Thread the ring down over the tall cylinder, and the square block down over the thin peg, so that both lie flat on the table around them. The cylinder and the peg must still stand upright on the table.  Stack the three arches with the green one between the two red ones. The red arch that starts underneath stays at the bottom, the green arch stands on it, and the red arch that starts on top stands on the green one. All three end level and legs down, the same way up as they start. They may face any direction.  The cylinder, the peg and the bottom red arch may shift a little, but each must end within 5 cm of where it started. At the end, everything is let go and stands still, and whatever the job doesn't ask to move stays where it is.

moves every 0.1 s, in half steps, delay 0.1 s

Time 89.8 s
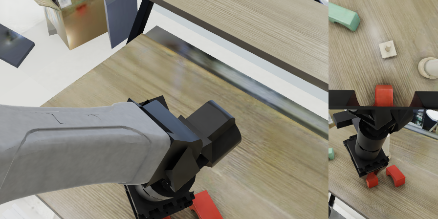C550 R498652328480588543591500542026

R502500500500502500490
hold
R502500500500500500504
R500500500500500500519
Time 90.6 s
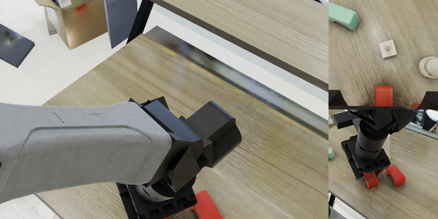C550 R498653328480588542591501542044

R502498502
hold
R513482511505500493500
R524468520509500489500
R522452518509500489500
R517438515507500491500
R499418516507486493500
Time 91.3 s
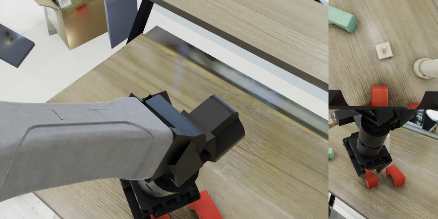C550 R500650329481588543591499542044

R488402523507472491500
R473412540509458491500
R463432553509450493500
R452454552508448495500
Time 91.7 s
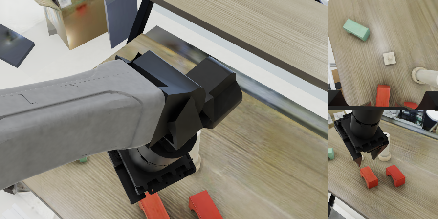C550 R497638331476589540585499553044

R448468549506448497500
R450476547504448500500
R450476547504448500500
R450478549506448499500
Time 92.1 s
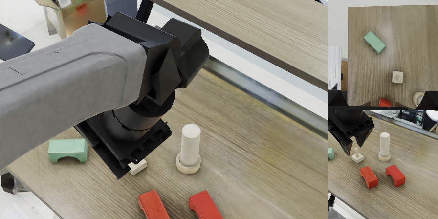C550 R488633338467589532567499574044

R450480549506448499500
R448484547506448499500
R448486547506448501500
R444488547506448501500
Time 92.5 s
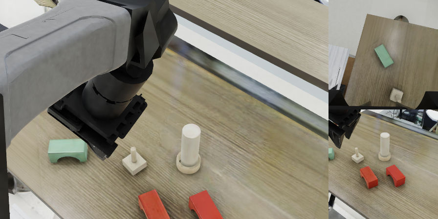C550 R481632346460589522545498589044

R442492549506446501500
R438496552506446501505
R438498552504448504505
R455496538504462504500
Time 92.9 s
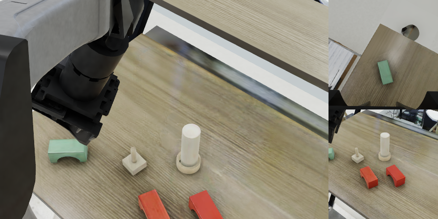C550 R472633353456589511519498598047

R464508523502472504500
R469518513500480504500
R467524509498482504500
R470524507498484504500
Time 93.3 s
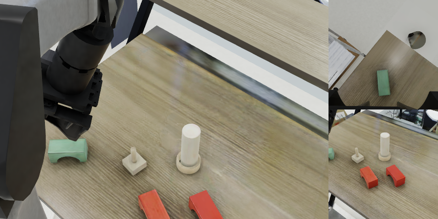C550 R467635356455589503505499600049

R474522502498486504500
R478522500496488504500
R484522497496492504500
R486524495498494504500
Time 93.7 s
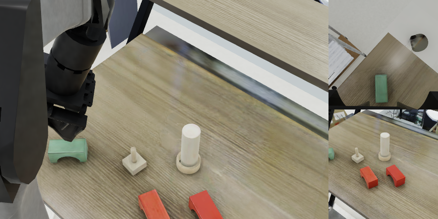C550 R464638358455589500500500600049

R487524493498496504500
R487526489496496504500
R487520491496496504500
R487514491496496504500
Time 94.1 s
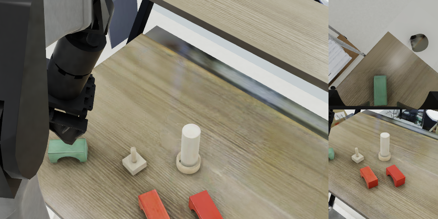C550 R464640358455589501500499600049

R487510491498496504500
R487510493498496504500
R487508491498496504500
R489508493498496504500
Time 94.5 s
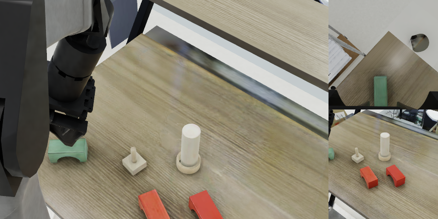C550 R464641358455589500500500600049

R490506495
R492502499
R494502499
hold
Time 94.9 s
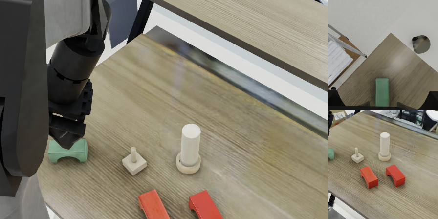C550 R463642357454589499498500600049

hold
hold
hold
R498520502
R492560501
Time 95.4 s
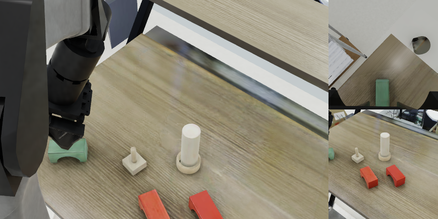C550 R462642357453588499498500600049

R490574495
R493552485490500501500
R497524484490502501500
R500504496
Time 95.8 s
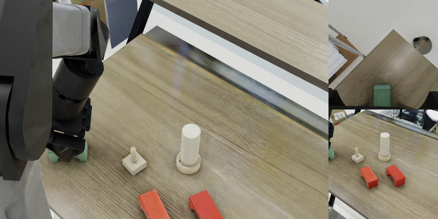C550 R461652357453588498496500600049

hold
hold
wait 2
R500498500500502500471
R500498500500502500471
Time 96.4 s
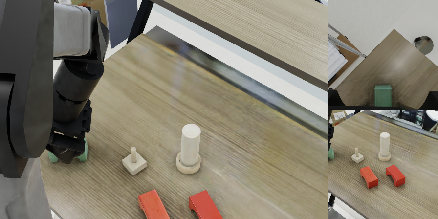C550 R461652357453588498497501600042

R500498500500502500485
R500498500500502500493
R502498500502500500493
R500498500502500500493
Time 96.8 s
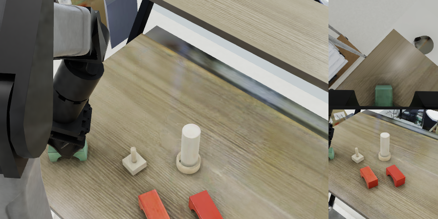C550 R461652357453588498498501600027

hold
hold
hold
hold
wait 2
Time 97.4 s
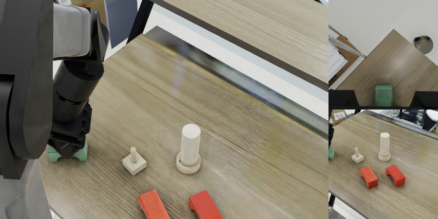C550 R461652357453588498498501600027

R503484516506500499490
R506470528512500499490
R508452527512504499490
R510436525512508499504
R529408513512522499500
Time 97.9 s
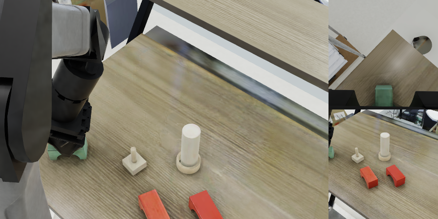C550 R461650357453588500498499600027

R550392500510536499490
R570402492508544499490
R575420489508546499504
R557446491506534499500
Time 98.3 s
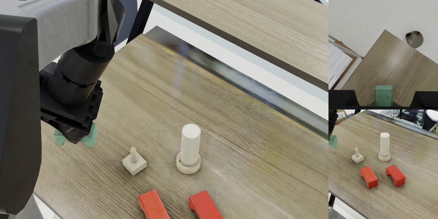C550 R468637354454588509515497599027

R559460481502536500490
R564466472502538500490
R552472479502532500504
R552480471500532500500
